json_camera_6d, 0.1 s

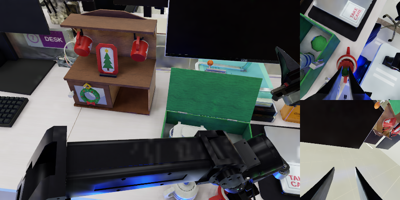R 280 -106 405, -31 -81 50, -90 43 13, 46. L 212 212 505, 44 49 75, 35 68 -65, 16. Camera 607, 0 -69 -72
{"right": {"position": [0.280, -0.106, 0.405], "rotation": [0.314, 0.408, 0.857, -0.896, 0.426, 0.125], "gripper": 0.046}, "left": {"position": [0.212, 0.212, 0.505], "rotation": [0.830, -0.544, -0.124, 0.348, 0.678, -0.647], "gripper": 0.016}}

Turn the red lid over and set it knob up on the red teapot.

{"right": {"position": [0.280, -0.106, 0.405], "rotation": [0.313, 0.409, 0.857, -0.896, 0.426, 0.124], "gripper": 0.047}, "left": {"position": [0.213, 0.218, 0.511], "rotation": [0.827, -0.548, -0.125, 0.349, 0.675, -0.650], "gripper": 0.001}}
